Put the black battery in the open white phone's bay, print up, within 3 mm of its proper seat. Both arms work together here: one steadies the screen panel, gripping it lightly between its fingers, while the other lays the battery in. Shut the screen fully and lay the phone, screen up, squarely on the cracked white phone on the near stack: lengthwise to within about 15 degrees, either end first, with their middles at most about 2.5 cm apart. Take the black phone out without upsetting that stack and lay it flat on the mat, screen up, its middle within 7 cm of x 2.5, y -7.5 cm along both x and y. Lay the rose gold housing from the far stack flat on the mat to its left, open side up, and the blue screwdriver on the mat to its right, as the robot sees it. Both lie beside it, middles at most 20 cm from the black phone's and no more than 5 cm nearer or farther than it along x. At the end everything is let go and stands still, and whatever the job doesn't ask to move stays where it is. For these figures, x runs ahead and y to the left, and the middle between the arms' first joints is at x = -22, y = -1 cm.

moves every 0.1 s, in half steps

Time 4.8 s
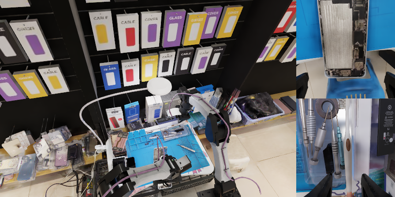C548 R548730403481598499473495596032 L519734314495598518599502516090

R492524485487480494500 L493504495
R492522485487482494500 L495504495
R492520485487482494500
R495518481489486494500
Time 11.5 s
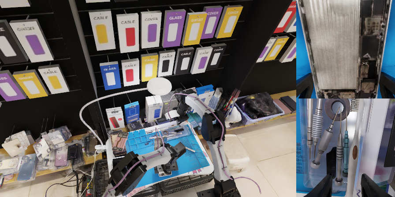C548 R546733401485598492462502593032 L520747330495599510599504516076

L504504511
L505504509
L505504509
L505504509
L505504509
L503504507
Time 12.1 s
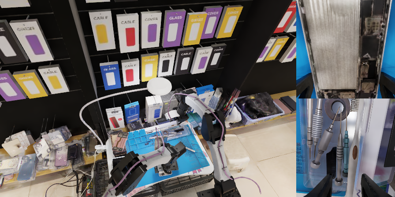C548 R546733401485598492462502593032 L521747331495599510599504516076

L503504507
L501504504
L501504504
L500504502
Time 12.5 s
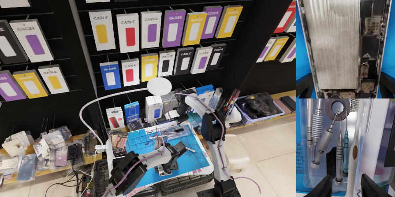C548 R546733401485598492462502593032 L521747331495599510599504516076

L498504502
L498504502
L498504502
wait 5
L498504502500500500514
L498504502500500500513
L498502500500500500510
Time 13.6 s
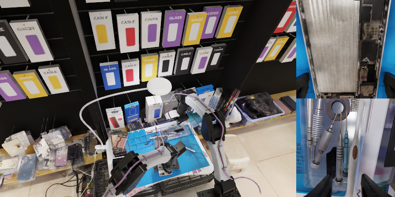C548 R546733401485598492462502593032 L521747333495599511599503516088

L499502492
L498502489
L498502489
L498502489
L498502489
L496478489
L496454489
L480424487501504504500
